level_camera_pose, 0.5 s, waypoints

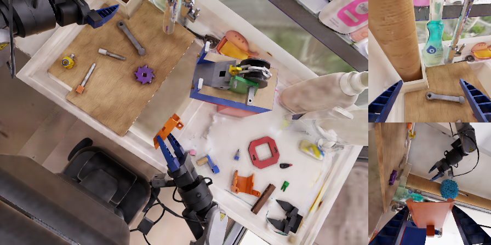R 36 603 11, -51 -10 85, -28 -92 -28, 74. L -138 536 379, 66 45 61, 70 -6 -71, 102. Camera 743, 15 98 8, 99 -15 0
R509651253449490585472408472074 L466634345566545561570494429102

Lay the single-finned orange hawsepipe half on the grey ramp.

R510651251450488586473408472033 L465634345
